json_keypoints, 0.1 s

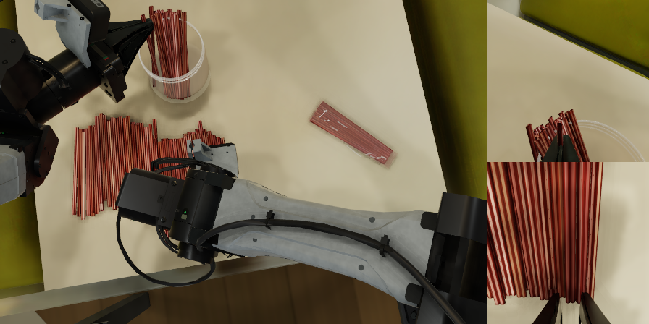R 149 19 18, -2 -3 -100, -2 -100 3, 14. L 409 81 122, 53 -82 -22, -79 -57 21, 1. Camera 121 -3 729, 15 -2 -99, -16 -99 0
{"right": {"points": [151.2, 22.3, 138.2, 149.2, 36.0, 17.8, 148.5, 1.9, 18.7]}, "left": {"points": [345.5, 179.4, 149.1, 400.4, 75.0, 124.7, 417.2, 87.0, 120.2]}}

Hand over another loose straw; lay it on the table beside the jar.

{"right": {"points": [151.0, 22.3, 138.2, 149.1, 35.5, 17.8, 148.5, 2.5, 18.7]}, "left": {"points": [345.9, 179.1, 149.1, 400.8, 74.6, 125.0, 417.2, 86.2, 120.8]}}
